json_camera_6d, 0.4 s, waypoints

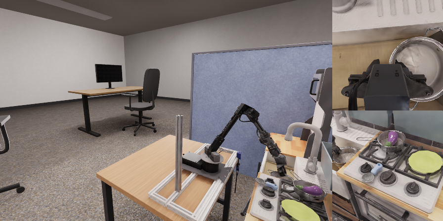R 617 331 850, 33 94 -9, -66 17 -73, 26. Camera 477, 0 -98 -22
{"arm": {"position": [0.617, 0.331, 0.850], "rotation": [0.668, -0.302, -0.680, -0.665, 0.168, -0.728], "gripper": 0.026}}

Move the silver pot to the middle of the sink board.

{"arm": {"position": [0.618, 0.333, 0.848], "rotation": [0.662, -0.301, -0.686, -0.671, 0.169, -0.722], "gripper": 0.026}}
